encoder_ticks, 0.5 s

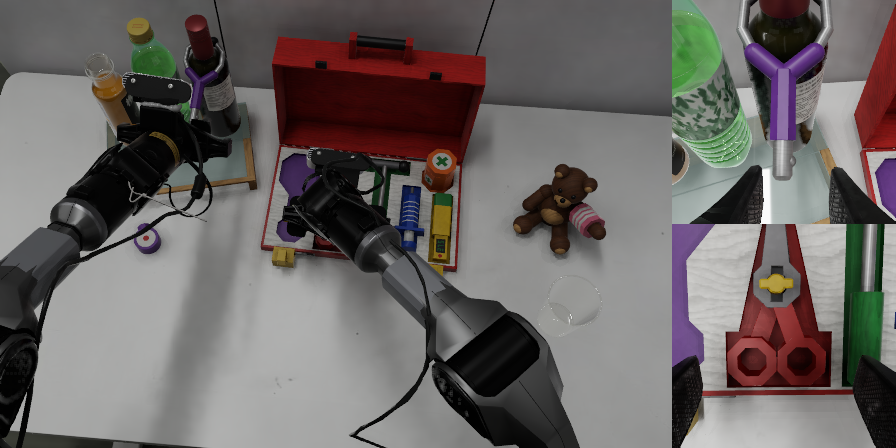R joints 43 135 -113 -16 62 50, 416 17 69, 34 0 -94, -2 -100 -1, 77. L joints -14 101 -69 33 12 -37, 492 224 185, 76 -6 -65, -8 -100 1, 32. Camera 4 -22 954, 42 4 -91, 10 -99 0
2536,3587,762,1862,2750,2619,77,1890,3196,1265,2420,2183,1632,32

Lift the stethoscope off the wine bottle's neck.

2536,3588,762,1862,2750,2619,78,1898,3232,1242,2471,2172,1582,32
